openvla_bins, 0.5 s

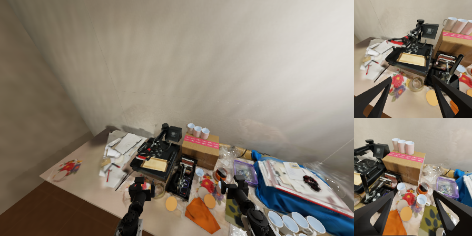R 310 368 590, 0 -19 98, 100 -2 -1, 89. L -190 385 595, -3 -17 99, 100 -1 3, 89. Base. Head 0 33. Camera 1011, -2 -84 -55

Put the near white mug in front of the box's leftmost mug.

128 128 128 128 128 128 253 128 128 128 128 128 128 253 147 121 132 128 128
